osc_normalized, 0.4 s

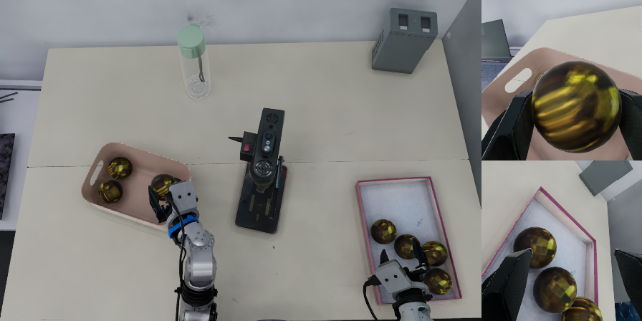R 261 -290 115, 94 -1 -33, 23 -69 69, 68. L 377 229 156, 81 51 -29, 43 -85 -30, 57. Camera 55 58 1079, 39 0 -92, 3 -100 1

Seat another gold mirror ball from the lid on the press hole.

[-0.133, -0.182, -0.059, 0.200, 0.011, -0.564, -0.70, 0.096, 0.402, -0.099, -0.003, 0.342, 0.480, -0.22]
